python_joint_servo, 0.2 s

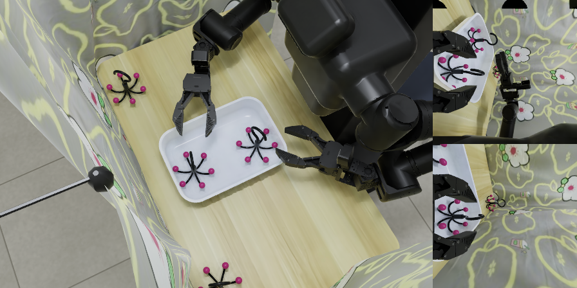R joints 28 -27 3 -134 -17 15 40, 360 -43 149, 49 85 -18, 86 -50 0, 68. L joints 78 17 10 -139 7 -26 -40, 142 88 147, 60 -78 -17, -79 -61 0, 64. Camera 514 413 1316, -16 -32 -93, -90 45 0
right.servo_j([0.482, -0.476, 0.045, -2.343, -0.304, 0.261, 0.695])
right.gripper.move(0.068)
left.servo_j([1.361, 0.304, 0.179, -2.423, 0.120, -0.458, -0.704])
left.gripper.move(0.064)

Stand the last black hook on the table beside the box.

right.servo_j([0.451, -0.465, 0.079, -2.318, -0.281, 0.255, 0.687])
right.gripper.move(0.059)
left.servo_j([1.337, 0.301, 0.154, -2.423, 0.097, -0.435, -0.694])
left.gripper.move(0.059)
